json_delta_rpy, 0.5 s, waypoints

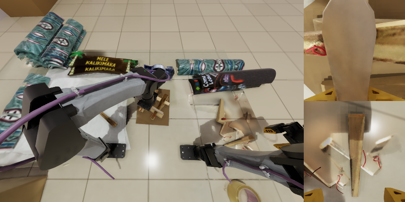R 77 -526 136, 0 2 -100, -95 -32 -1, 50. L 241 29 77, -2 -2 -100, 86 -50 -1, 18. Camera 60 6 563, 40 1 -92, 2 -100 0

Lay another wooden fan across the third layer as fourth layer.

{"right": {"position": {"x": -10.2, "y": 9.8, "z": -80.0}, "rotation": {"roll": 0.3, "pitch": 0.1, "yaw": -0.6}, "grip": 0.54}, "left": {"position": {"x": 0.0, "y": 0.0, "z": 30.0}, "rotation": {"roll": -0.4, "pitch": -0.1, "yaw": 0.0}, "grip": 0.46}}
